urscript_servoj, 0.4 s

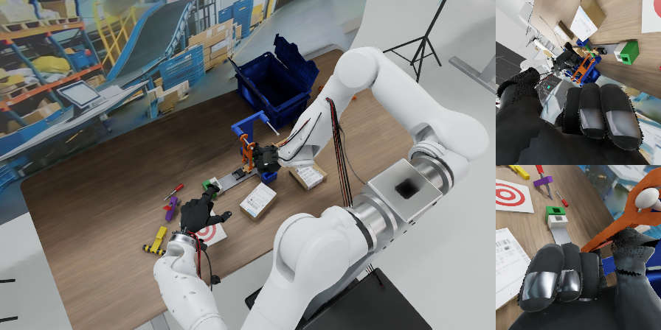R joints 14 -96 -61 -99 -155 -35 -6, 468 43 144, 89 45 2, 1 -6 100, 25, tips -12 -120 191, -10 -164 191, -19 -128 102, 4 -122 105, 16 -120 95. L joints 126 -34 -102 -98 4 -52 -6, 317 254 216, -14 -94 -33, 98 -17 8, 67, tips -39 94 196, -38 180 201, -21 118 118, -1 114 120, 10 115 110. Camera -109 453 1187, 43 -31 -85, -58 -81 0
servoj([0.2488, -1.6755, -1.0707, -1.7348, -2.7027, -0.6157, -0.1113]) # right
rq_move(188) # right
set_thumb([-0.012, -0.120, 0.191]) # right
set_index([-0.010, -0.164, 0.191]) # right
set_middle([-0.019, -0.128, 0.102]) # right
set_ring([0.004, -0.122, 0.105]) # right
set_little([0.016, -0.120, 0.095]) # right
servoj([2.1996, -0.6001, -1.7746, -1.7113, 0.0645, -0.9160, -0.1003]) # left
rq_move(73) # left
set_thumb([-0.039, 0.094, 0.196]) # left
set_index([-0.038, 0.180, 0.201]) # left
set_middle([-0.021, 0.118, 0.118]) # left
set_ring([-0.001, 0.114, 0.120]) # left
set_little([0.010, 0.115, 0.110]) # left

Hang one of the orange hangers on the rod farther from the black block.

servoj([0.2488, -1.6770, -1.0741, -1.7188, -2.7049, -0.6027, -0.1154]) # right
rq_move(217) # right
rq_move(66) # left
set_index([-0.037, 0.180, 0.201]) # left
